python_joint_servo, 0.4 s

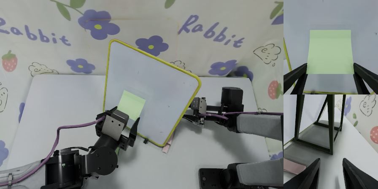R joints 1 95 22 15 -68 -61, 244 -151 67, 19 93 -31, 98 -17 10, 37. L joints -77 61 28 5 -48 -22, 186 51 194, 85 -42 -32, -44 -90 0, 75. Camera 48 -5 710, 38 1 -93, 2 -100 -1
right.servo_j([0.017, 1.650, 0.387, 0.266, -1.183, -1.071])
right.gripper.move(0.037)
left.servo_j([-1.344, 1.058, 0.484, 0.080, -0.830, -0.383])
left.gripper.move(0.075)

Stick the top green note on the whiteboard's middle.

right.gripper.move(0.036)
left.servo_j([-1.274, 1.141, 0.485, 0.486, -0.777, -0.123])
left.gripper.move(0.073)
